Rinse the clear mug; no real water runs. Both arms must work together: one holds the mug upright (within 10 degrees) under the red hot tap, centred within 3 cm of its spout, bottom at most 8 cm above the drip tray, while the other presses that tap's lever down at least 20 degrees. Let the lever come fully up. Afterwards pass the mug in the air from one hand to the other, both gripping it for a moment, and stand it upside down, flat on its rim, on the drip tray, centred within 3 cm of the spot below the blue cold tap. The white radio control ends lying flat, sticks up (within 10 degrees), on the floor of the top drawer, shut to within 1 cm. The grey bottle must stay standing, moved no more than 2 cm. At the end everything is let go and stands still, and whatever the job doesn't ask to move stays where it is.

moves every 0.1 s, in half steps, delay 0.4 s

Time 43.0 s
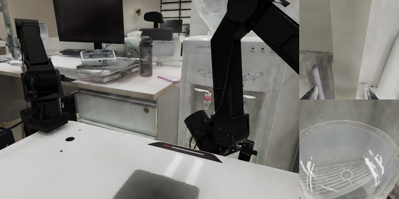C519 R563586389561537571577497436075 L417561478566504575500400504051

R507502515505500496490 L503498516
R502506510 L498498510
R500510509502498499490 L496498506
R499510507 L495498504
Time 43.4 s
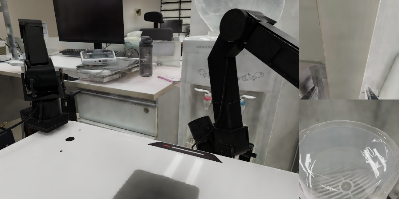C519 R566588393564529571575497434075 L419561481566504575500400505051

R498512505 L495498504
R498514505 L495498504
R497512503 L497498503
R497506503 L499496503
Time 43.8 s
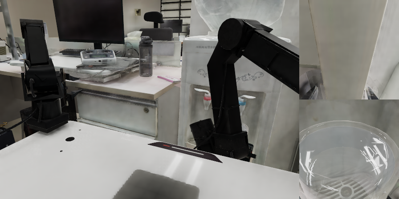C519 R567589395565527571574495433075 L419561483566504575500400505051

R495504503 L499496503
R495504503
R495504503
R495504503
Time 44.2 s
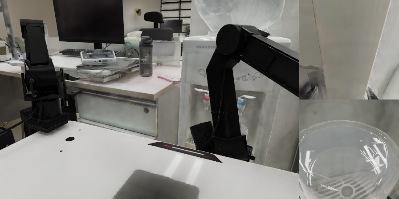C519 R567591396566526571574496433075 L419561483565504576500400505051

R495504503
R495504503
R495504503
R496504502
R496504502
R496502502
R496502502
R496502502
R496502502
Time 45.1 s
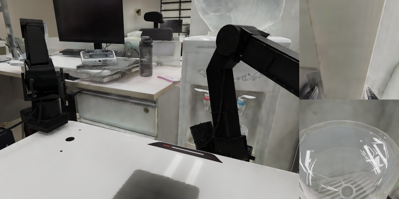C519 R567591396565526571574496433075 L419560483565504576500400505051

R496502502
R496502502
hold
hold
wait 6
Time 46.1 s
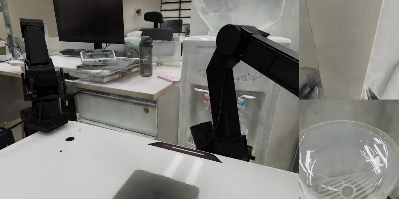C519 R567591396565526571574496433075 L419560483565504576500400505051

R498502501501498502514 L499486498
R498502501501498502514 L499470498
R500500500502500499512 L501464497
R515490493504510494500 L503462497
R504486480501510497500 L503462497506506504500
R490484469496508502500 L504462494511508506500
R477472464489504510500 L504462494514510507500
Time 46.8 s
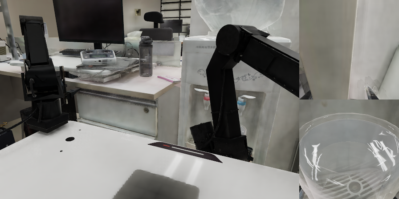C519 R565592397561529574578498437086 L418558483563505577499400507051

R478466462486502513500 L504462494514510507500
R480456461481500516500 L502462490514510507500
R480448461475496518500 L501462488514510507500
R488458470480496514500 L502464490514510507500
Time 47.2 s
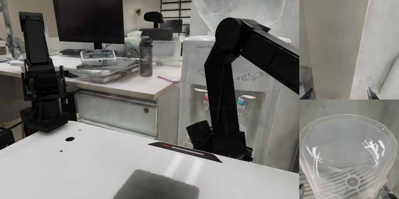C519 R563590393562531572576498435087 L418558483561507579497401512052

R502458471487492506500 L501464488515510509500
R513446470492488502500 L500464485515510509500
R510444480496488500500 L500464485515510509500
R516442482498486496500 L499464483517510508500
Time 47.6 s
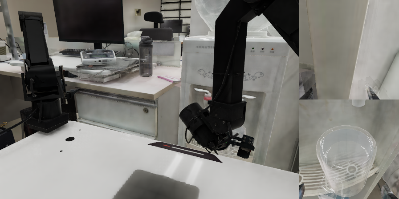C519 R558580387556546569578500437087 L418558483561508579497401512053

R523438478497484495500 L498464481517510508500
R525430482502484495500 L497464479517510508500
R523430483502482495500 L496466478517512508500
R524430480502482495500 L495466476517512508500
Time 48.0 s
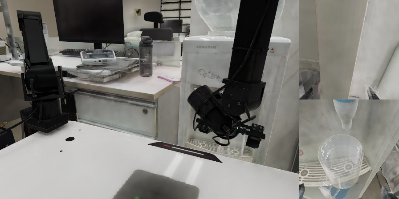C519 R560570381548552571583500444087 L417558481561508579497401513053

R524430480502482495500 L495468476518510509500
R525434477501482493500 L495470476516510510500
R524436476498480492500 L495470476516510510500
R524438476498480492500 L495474476516510510500
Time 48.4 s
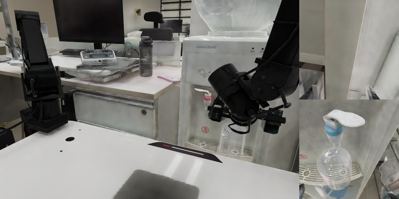C519 R564556377540550577588502453087 L415558478561507579495401512054

R515466484497488493500 L499482483514508511500
R507494492494494492500 L502492490512504512500
R504504498496498495500 L505500496510500513491
R503498501 L505508496505498511491
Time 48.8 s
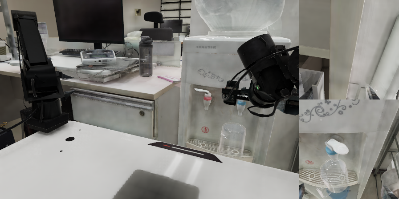C519 R568544373532547582593503463087 L414558475561507579496401512054

R503496503 L503512497502496508478
R503496503 L502516499498494505481
R503496501 L501518497498494505473
R503496501 L503516497498496505481
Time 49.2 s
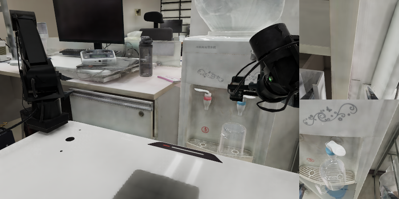C519 R568542371529549583594500467087 L414559474560507579501400509047

L504514498502498504477
L504512498503502503485
L492504477504498505493
L480502456499492503493
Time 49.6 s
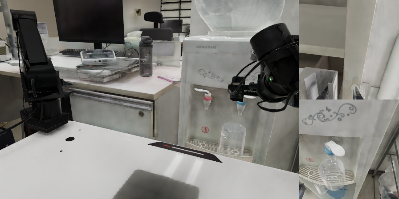C519 R569541371529548583594500467087 L413563474556511582502401512020

L469502433495488503494
L465502424494486501494
L472502434494490501494
L472500436495490503494
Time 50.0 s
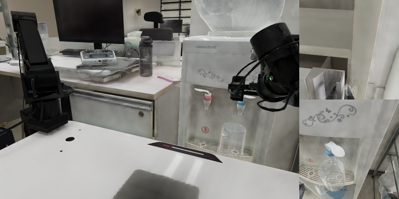C519 R569541371529548583594500467087 L413564472553512584505401511007

L470500430494488501494
L470500430496488502493
L470498430497488503493
L469496428495484504493
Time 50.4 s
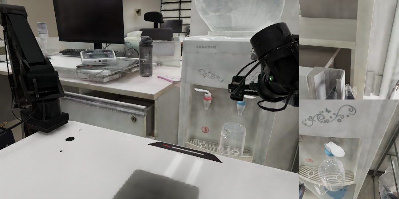C519 R569541371529548583594499467087 L406564459543517589508401515008

L473496431497484503493
L473496431498482505493
L473494433501482506493
L475494437501484506493
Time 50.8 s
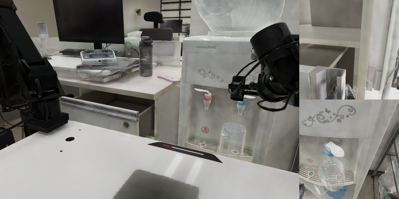C519 R569541371529548583594499467087 L400564448534521592509402519008

L487494458502492504493
L493494466502494504493
L494492468502494504493
L491492467503494503493
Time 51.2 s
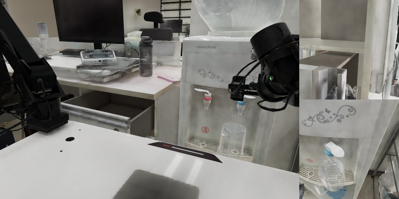C519 R569541371529548583594499467087 L393564436518525595510403524008

L496492471503496501493
L499492478504500500493
L502492479504500500493
L502492481504500500493
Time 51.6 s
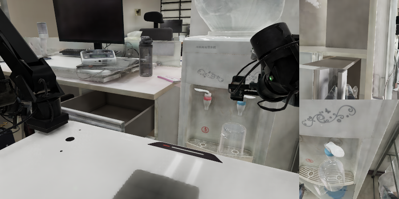C519 R569541371529548583594499467087 L390564429510527596511404526009

L502492481504500500493
L503492483504500500493
L504492485
L507490490505502497493
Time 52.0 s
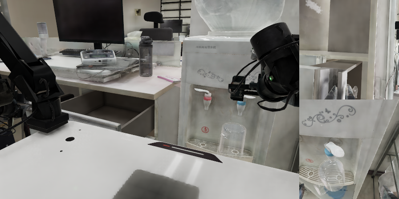C519 R569541371529548583594499467087 L388564426505528596512405528009

L509490496505504497493
L510490498505506497493
L510492498505506497493
L511492499505506497493
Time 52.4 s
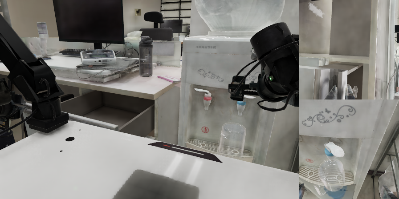C519 R569541371529548583594499467087 L386564423502529596512405529009

L511490499507506497493
L511490499505506497493
L511490499505506497493
L512492501505506497493
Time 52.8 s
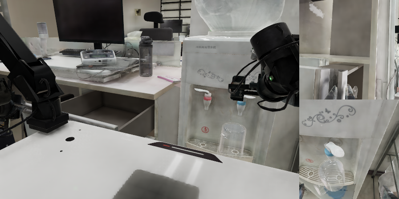C519 R569541371529548583594499467087 L386564423501529596512405529009

L512492501505506497493
L512490501506506499493
L512492501506506499493
L510490502504508500493
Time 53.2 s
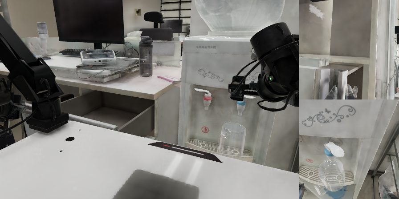C519 R569541371529548583594499467087 L386564422501529596512405529009

L510492502504508500493
L510492502504506500493
L508492503505506502493
L508492503505506502493
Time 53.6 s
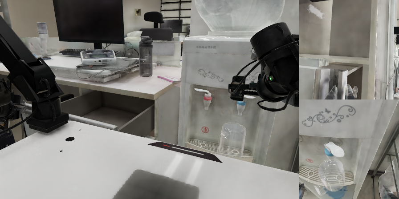C519 R569541371529548583594499467087 L386564422501529596511405528008

L510492502504506500493
L508492503504506500493
L508492503504506500515
L508492503504506500515
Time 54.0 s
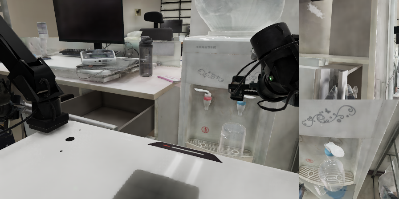C519 R569541371529548583594499467087 L386564422501528596511405528008

L507496501503504501510
L504506500
L504508500
L502508499
L502508499
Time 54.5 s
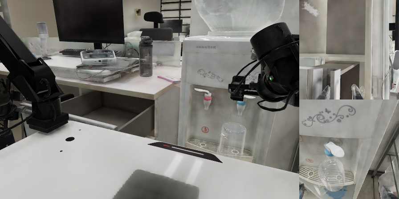C519 R569541371529548583594499467087 L387562423504525597513404524024

L490508478
L480506456
L478462471494498496500
L474432497486494498500
L470462540465492487540
L472486573458498482540
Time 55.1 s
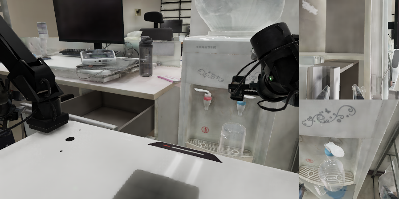C519 R569541371529548583594499467087 L387559420508521597513403520024

L481500592453500484540
L486506594452498487533
L489516580454492491520
L486526566455486494508
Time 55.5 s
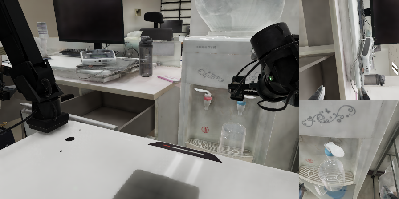C519 R569541371529548583594499467087 L387539425522514597519402509046

L483528559455484499500
L474536543459480501500
L482526557460484503500
L493514580458490504500
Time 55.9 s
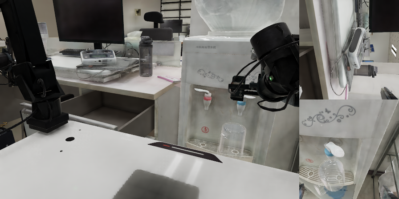C519 R569541371529548583594499467087 L393527444541519589515402514087

L497512585459492508500
L491528570459486508500
L483534563459484508500
L473542548462480509500
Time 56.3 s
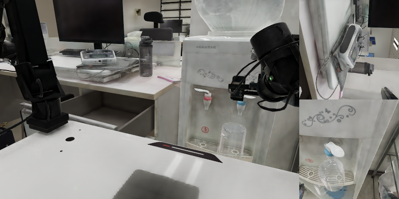C519 R569541371529548583594499467087 L397521453549522585515403516087

L473544552464480512500
L474542563465482514500
L479536574465486514500
L475546556466482513500
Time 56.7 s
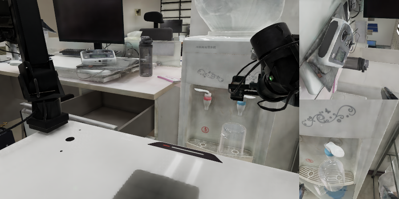C519 R569541371529548583594499467087 L403512467559524577517403517087

L469556556467482515500
L467558572468484517500
L473556579469488519500
L473560561469484519500
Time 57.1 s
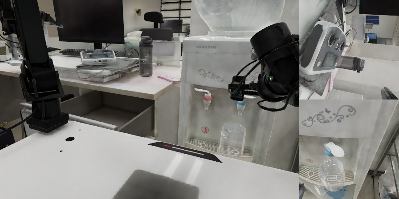C519 R569541371529548583594499467087 L407507478565525571517403518087

L475566551469484519500
L472568548472482520500
L476570544472484520500
L476568540472482520500
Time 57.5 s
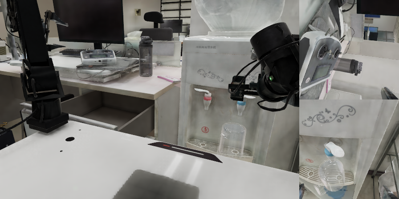C519 R569541371529548583594499467087 L408506488570525567518403518087

L473566532472482520500
L473566528473482519500
L472568526474480521500
L472568526472480522500
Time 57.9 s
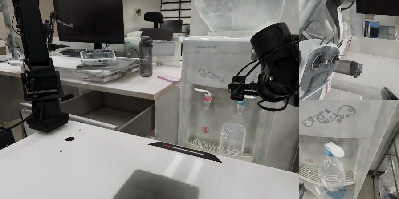C519 R569541371529548583594499467087 L410506496573526563519403517087

L472566526472480522500
L472568524472480522500
L470568521472480522500
L470566516474478521500
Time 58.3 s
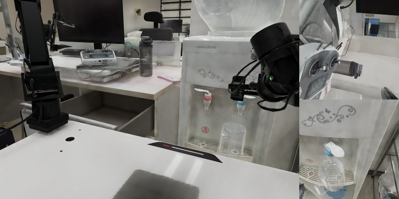C519 R569541371529548583594499467087 L411507499575526561520403516087

L470566512474478521500
L468564512474476521500
L468560512474476521500
L467560511474476521500
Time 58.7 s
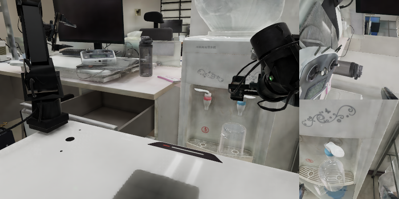C519 R569541371530548583594499467087 L411507501576526560520403516087

L467558511475478523500
L468550512479480521500
L472544511485482520500
L476536509489486518500
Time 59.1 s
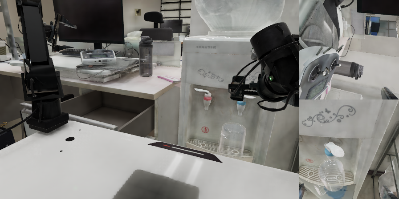C519 R569541371529548583594499467087 L411508501576527560520404518087

L478526510491488515500
L484516508495490513500
L487516506495492509500
L491510504496496506500
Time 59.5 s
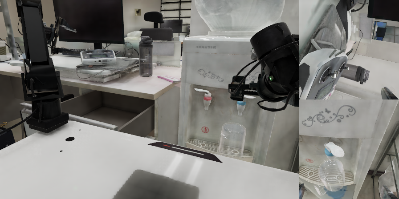C519 R569541371530548583594499467087 L410513502572534561523406526087

L496500502
hold
L499506498
L500504500
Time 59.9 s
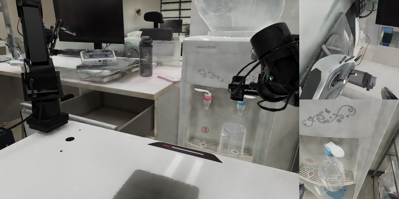C519 R569541371530548583594499467087 L408514503568539563526408529087

hold
hold
hold
hold
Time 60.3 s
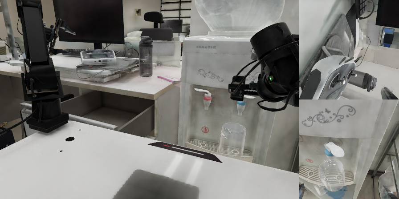C519 R569541371530548583594499467087 L408515502567540562527408530087

hold
L511508528
L523516553
L523516549
L528514551
L525512559
L515510542
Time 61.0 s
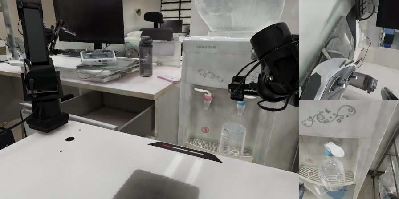C519 R569541371530548583594499467087 L409517507567540563527408529087

L525508515
L532500503
L541492494
L545480488505498502500
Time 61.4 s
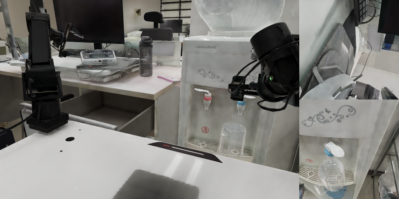C519 R569541371530548583594499467087 L414520516567540562528408529087

L551478481506498499500
L559480475505502497500
L565480474505504497500
L564480472505504497500
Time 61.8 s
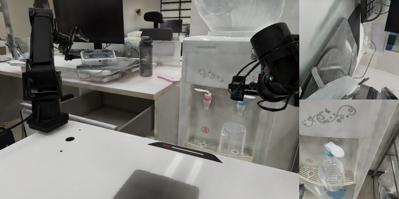C519 R569541371530548583594499467087 L421523515566542562528409532088

L563480473
L560480472
L560482472
L562482471
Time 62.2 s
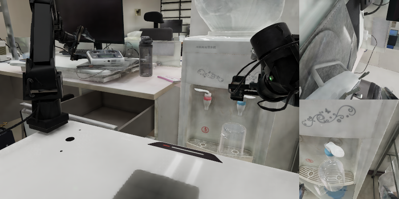C519 R569541371530548583594499467087 L429523510566542563528409531088

L562482471
L562484471
L528470470
L493456466
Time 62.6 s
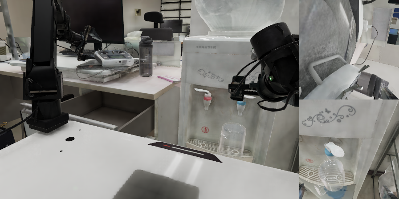C519 R569541371530548583594499467087 L440522504566542563528409531088

L473448462
L465450459
L501466451499490503500
L537478446500480504500
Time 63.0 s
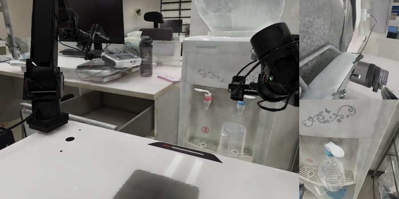C519 R569541371530548583594499467087 L448519499566541562528409530088

L549482453501474506500
L538482454505468502500
L527486448507464501500
L520486458506468499500
